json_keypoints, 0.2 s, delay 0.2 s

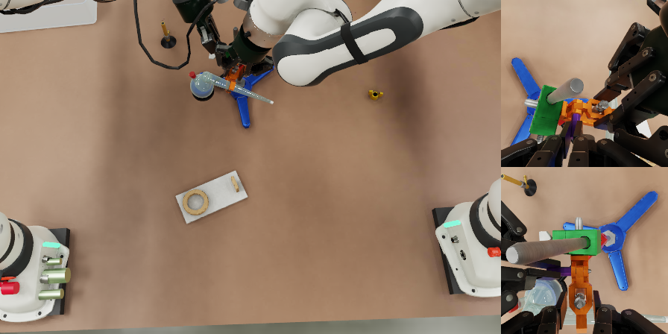R 375 19 191, 7 35 -94, -15 -92 -35, 33. L 419 47 200, -38 -34 -86, -90 -5 42, 10. Camera -185 -6 1067, 34 0 -94, -5 -100 -2
{"right": {"points": [366.8, -22.4, 302.8, 379.1, 43.8, 199.9, 371.3, -5.6, 181.1]}, "left": {"points": [464.7, 87.9, 303.4, 404.9, 46.2, 206.8, 432.2, 47.7, 194.0]}}

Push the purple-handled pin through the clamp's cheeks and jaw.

{"right": {"points": [368.4, -22.2, 303.6, 381.7, 47.4, 202.1, 372.7, -8.8, 180.6]}, "left": {"points": [464.7, 88.0, 303.3, 409.4, 46.5, 204.7, 427.8, 47.5, 196.1]}}
